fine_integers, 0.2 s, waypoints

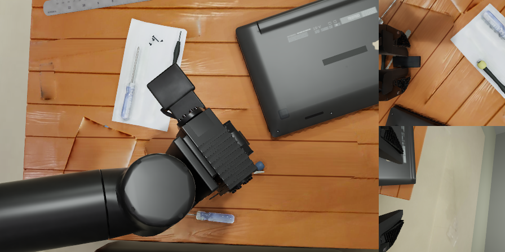R 493 -345 183, 81 20 -56, 25 -97 3, 82. L 313 8 14, 0 -1 -100, 62 -79 0, 22. Camera 284 -1 836, 10 7 -99, 2 -100 -7
49328,-34496,18292,-26651,-3670,-14293,8240,31294,841,1359,29661,10215,-49,2237

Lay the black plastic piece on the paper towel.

49328,-34496,18292,-26651,-3670,-14293,8240,31309,846,1859,29656,10231,-70,0
